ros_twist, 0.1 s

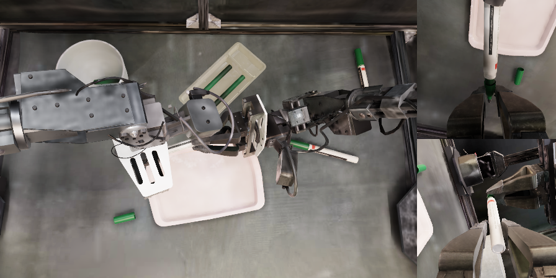R 136 6 128, -32 95 4, 25 5 97, 13. L 107 100 139, -4 10 -99, -93 -38 0, 8. Camera -3 -5 703, 25 -1 -97, 1 -100 1

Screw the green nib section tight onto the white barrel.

right_twist: {linear: {x: 0.000, y: 0.000, z: 0.000}, angular: {x: 0.00, y: 0.00, z: 0.00}}
right_gripper: {position: 0.000}
left_twist: {linear: {x: 0.003, y: -0.009, z: -0.001}, angular: {x: 0.00, y: 0.00, z: 0.00}}
left_gripper: {position: 0.000}
